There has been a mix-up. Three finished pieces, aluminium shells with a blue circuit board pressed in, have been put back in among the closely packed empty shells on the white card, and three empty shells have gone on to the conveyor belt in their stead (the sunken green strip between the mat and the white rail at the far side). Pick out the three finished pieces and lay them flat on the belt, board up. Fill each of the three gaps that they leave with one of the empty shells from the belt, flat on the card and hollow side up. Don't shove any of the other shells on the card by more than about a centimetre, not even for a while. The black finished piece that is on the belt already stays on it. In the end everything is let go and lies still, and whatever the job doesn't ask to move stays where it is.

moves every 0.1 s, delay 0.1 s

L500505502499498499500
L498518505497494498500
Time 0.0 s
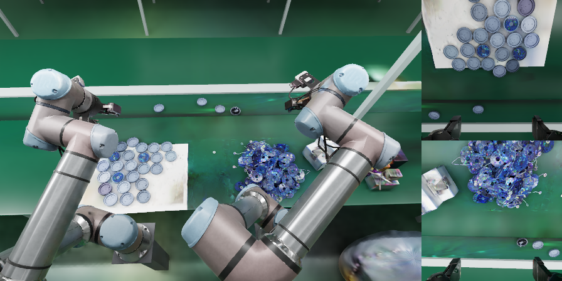C556 R586661397501587550400503496088 L403665391499588547400500497087

L496540511494487495500
L493565515491479492500
L488591516488470489500
L483615512485462487500
L478633504483456485500
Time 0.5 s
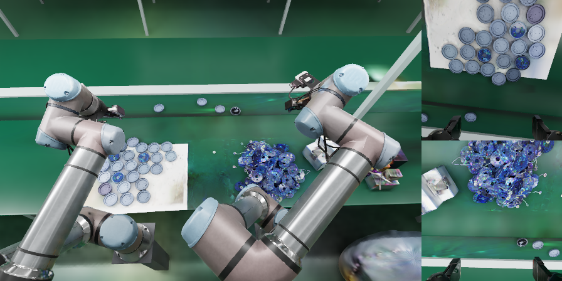C556 R586661397501587550400503496088 L402679395497591541402505482087

L481608499486464489500
L478615489485461488500
L476620477484458489500
L473629464482453489500
L479602468486462491500
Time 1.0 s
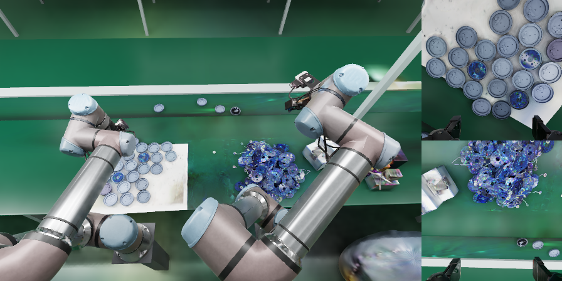C556 R586661397501587550400503496088 L395715394496597524419511442087

L479600459486461492500
L481593453486463493500
L483588448486463494500
L486578449487467495500
L490559458490474496500
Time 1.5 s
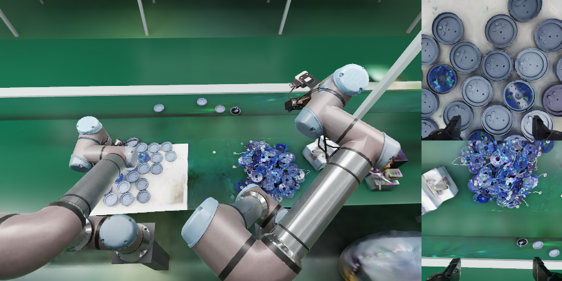C556 R586661397501587550400503496088 L389745381498600507450505414087

L494539471493483497500
L496522482496490499500
L498511491498494499500
L499505495
L500502498
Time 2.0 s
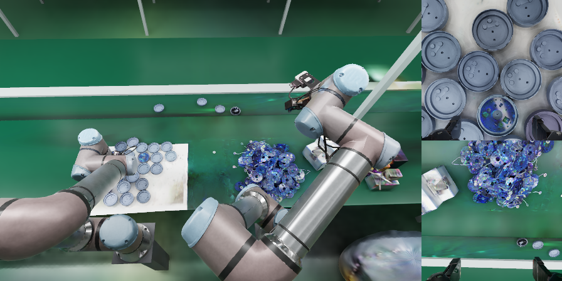C556 R586661397501587550400503496088 L387757373500600500466500406087

hold
hold
hold
hold
L500506500500501500487
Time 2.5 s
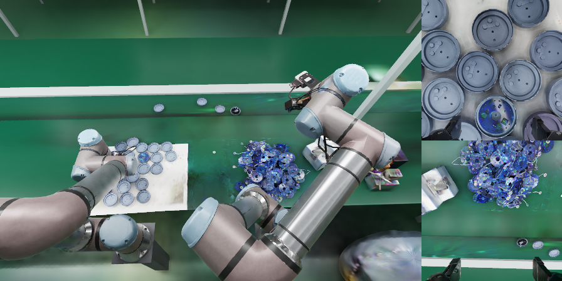C556 R586661397501587550400503496088 L387758372500600500468500405087

L500512500500501500487
L500517499500501500487
L501520499
L501516499
L501514499
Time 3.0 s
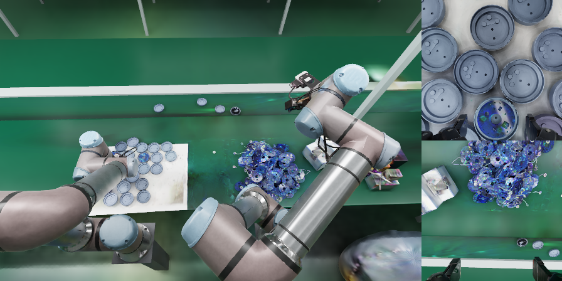C556 R586661397501587550400503496088 L387761372500600500468500405074

L501511500
L500510500
L500509500
L500509500
L500508500
